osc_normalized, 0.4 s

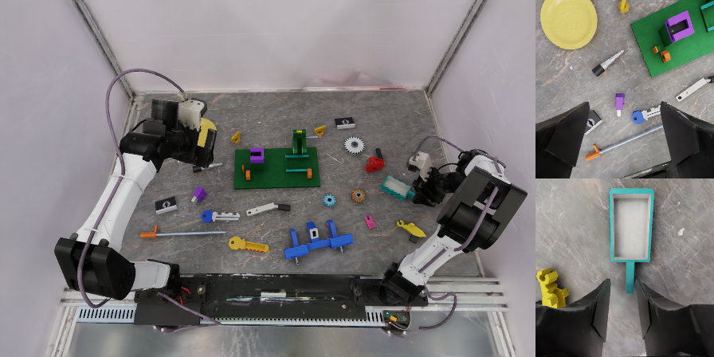R 284 -426 41, 30 50 -81, 84 -54 -2, 32. L 330 228 219, 61 -24 -75, -37 -93 0, 87. Camera -160 0 962, 48 4 -88, 2 -100 -3

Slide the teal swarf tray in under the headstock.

[-0.008, -0.008, -0.060, 0.006, -0.001, -0.002, 0.28, 0.000, 0.000, 0.000, 0.000, 0.000, 0.000, -1.00]
